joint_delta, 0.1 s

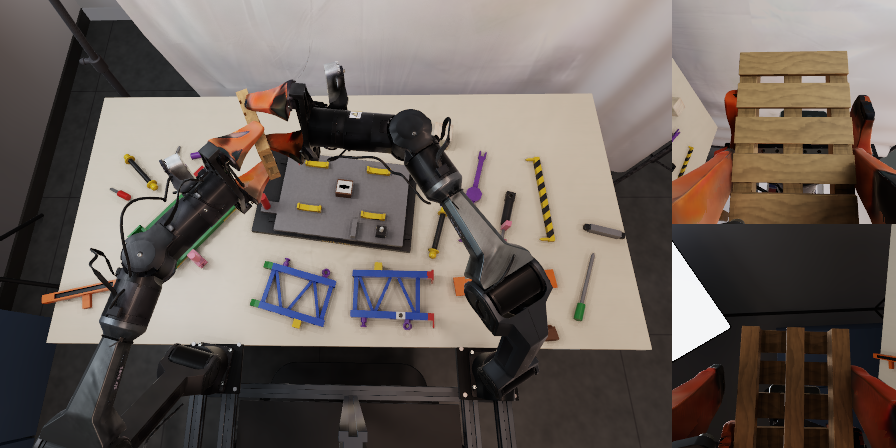R joints 33 110 -111 83 51 14, 355 130 447, 15 99 -6, -6 -6 -100, 91. L joints -5 62 -56 -83 25 -12, 308 132 444, 79 -62 -4, 8 4 100, 79. Camera 2 -3 980, 33 3 -94, 2 -100 -3

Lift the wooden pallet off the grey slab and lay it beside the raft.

R457457565515549472499 L500500500500500500459
